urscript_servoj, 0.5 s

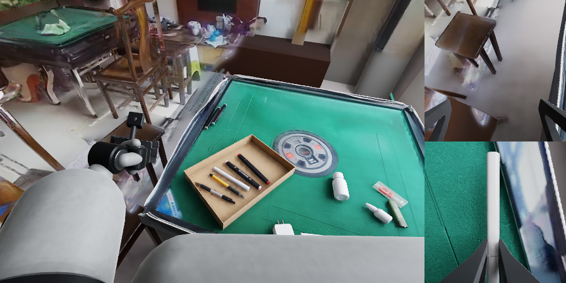R joints 1 114 -49 -111 117 1 5, 238 -543 37, 27 -20 -94, -59 -81 0, 10. L joints 15 41 8 -131 39 55 19, 519 311 104, 74 14 -66, 1 -98 -20, 89. Torso joints 637. Base. Camera 59 57 605, 70 2 -72, 2 -100 -1
servoj([0.0226, 1.9964, -0.8532, -1.9294, 2.0475, 0.0134, 0.0896]) # right
rq_move(226) # right
servoj([0.2560, 0.7113, 0.1334, -2.2807, 0.6729, 0.9653, 0.3349]) # left
rq_move(2) # left
set_torso([0.637])
set_base([0.000, 0.000, 0.0000])

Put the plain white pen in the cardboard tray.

servoj([-0.0479, 2.0944, -0.8895, -1.9901, 2.0684, 0.0389, 0.0693]) # right
rq_move(255) # right
set_base([0.000, 0.000, -0.0001])
